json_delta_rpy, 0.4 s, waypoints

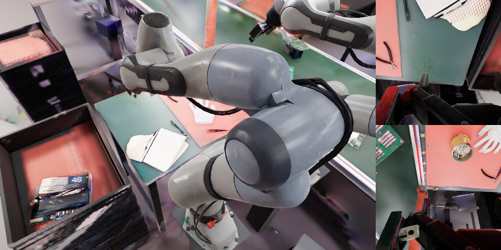R 351 -283 406, 48 -2 -88, -2 100 -3, 88. L 415 215 319, 35 5 -93, -13 99 0, 88. Camera -248 475 940, 53 -37 -76, -56 -83 0

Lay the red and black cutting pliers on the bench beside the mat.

{"left": {"position": {"x": 42.8, "y": -39.6, "z": -36.3}, "rotation": {"roll": -2.0, "pitch": 3.6, "yaw": 4.9}}}
